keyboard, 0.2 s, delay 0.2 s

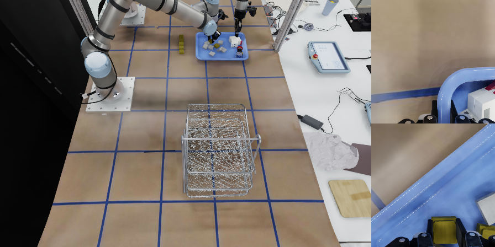R 168 970 1199, 8 99 11, 77 0 -63, 30. L 343 967 1249, -1 96 -26, -2 -26 -96, 16. Camera 988, -1 87 49, 100 1 0

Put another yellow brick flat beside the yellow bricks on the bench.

R> r12 q6 x13 L> x16
